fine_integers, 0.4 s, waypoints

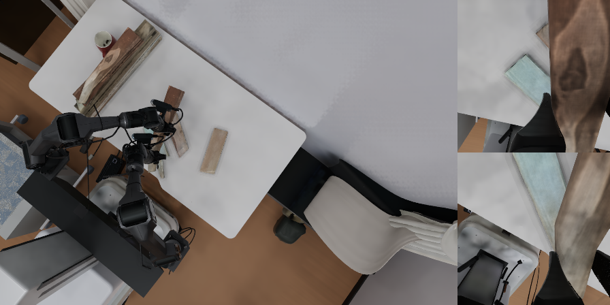R 234 -16 139, -1 -3 -100, 57 -82 2, 38. L 358 30 137, -2 0 -100, 29 -96 -1, 57. Camera 356 -325 1443, 7 5 -100, 59 -81 0
23368,-1611,13940,29756,9376,-278,3841,35784,2986,13686,-31018,-4522,298,5679

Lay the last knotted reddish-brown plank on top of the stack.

23372,-1527,14023,29785,9538,-199,9976,35841,2937,13637,-31080,-4569,242,1670
